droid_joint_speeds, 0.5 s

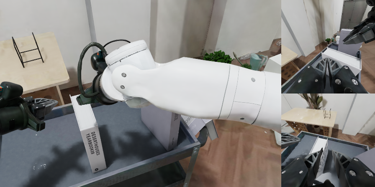R joints 15 -74 -11 -69 132 34 -41, 654 33 267, 68 24 -69, 32 -95 -1, 24. L joints 27 -56 -55 -57 -27 30 -58, 661 148 252, 52 -75 -41, -82 -57 0, 0. Camera 187 66 676, 70 -24 -67, -33 -94 0

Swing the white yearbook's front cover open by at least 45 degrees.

[-0.06, -0.10, 0.03, 0.11, -0.02, 0.01, -0.01, 0.69, 0.00, 0.00, 0.00, 0.00, 0.00, 0.00, 0.00, 1.00]
